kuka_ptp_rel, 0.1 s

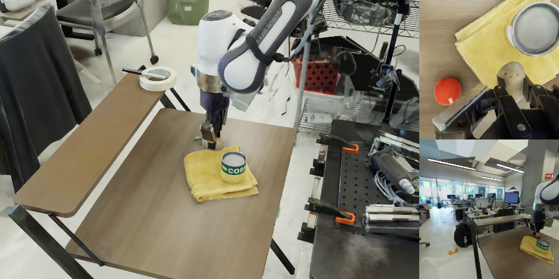R joints -4 41 2 -108 -2 150 1, 627 -16 93, 1 2 -100, 2 100 2, 27. Camera 326 907 812, 26 -76 -59, -95 -32 0

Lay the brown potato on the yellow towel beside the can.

PTP_REL {A1 0.07, A2 0.65, A3 -0.02, A4 0.36, A5 0.03, A6 0.32, A7 0.04}
GRIP(0.0)
